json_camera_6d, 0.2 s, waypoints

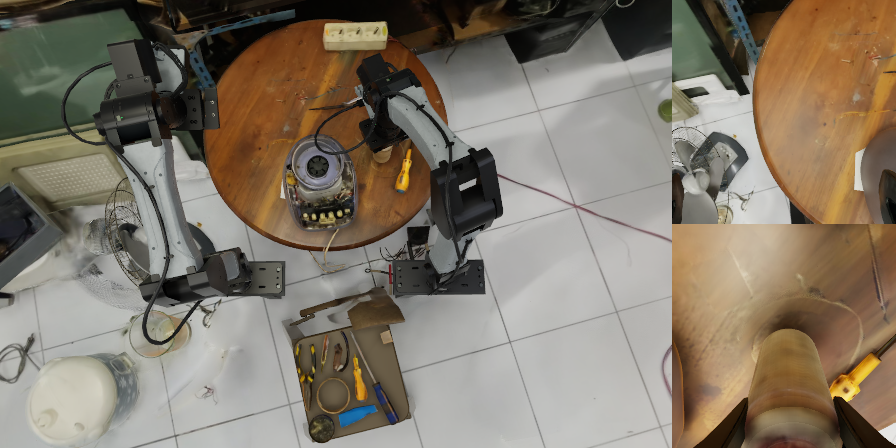R 107 -183 1075, 1 21 98, 91 -40 7, 40. L -269 -211 856, 0 -30 95, 100 -1 -1, 98. Camera 1104, 0 -19 -98
{"right": {"position": [0.107, -0.183, 1.075], "rotation": [-0.406, -0.892, 0.200, 0.914, -0.400, 0.074], "gripper": 0.040}, "left": {"position": [-0.269, -0.211, 0.856], "rotation": [-0.011, -0.954, -0.300, 1.000, -0.010, -0.005], "gripper": 0.098}}

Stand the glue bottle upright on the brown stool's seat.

{"right": {"position": [0.111, -0.180, 1.013], "rotation": [-0.408, -0.897, 0.168, 0.913, -0.401, 0.075], "gripper": 0.026}, "left": {"position": [-0.269, -0.211, 0.855], "rotation": [-0.010, -0.954, -0.300, 1.000, -0.009, -0.006], "gripper": 0.098}}
